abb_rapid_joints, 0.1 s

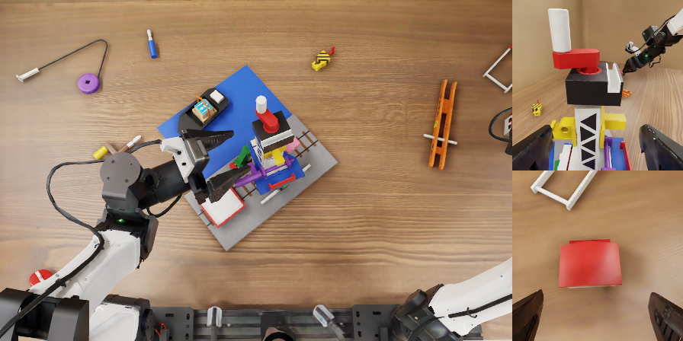R joints -46 112 61 1 -20 -23, 366 -548 61, 66 -20 -72, -28 -96 1, 78. L joints -9 75 18 53 57 2, 278 62 221, 41 -91 -3, -91 -41 3, 62. Camera 29 21 890, 31 1 -95, -1 -100 -1
T_ROB_R: MoveAbsJ [-46.4,111.7,60.6,1.0,-20.2,-23.0], vmax, fine, tool0;
T_ROB_R: g_MoveTo 78.1;
T_ROB_L: MoveAbsJ [-9.1,75.3,18.2,53.2,57.0,1.6], vmax, fine, tool0;
T_ROB_L: g_MoveTo 62.1;

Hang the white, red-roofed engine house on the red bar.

T_ROB_R: MoveAbsJ [-46.5,112.0,60.5,1.9,-22.9,-24.9], vmax, fine, tool0;
T_ROB_R: g_MoveTo 79.2;
T_ROB_L: g_MoveTo 61.8;
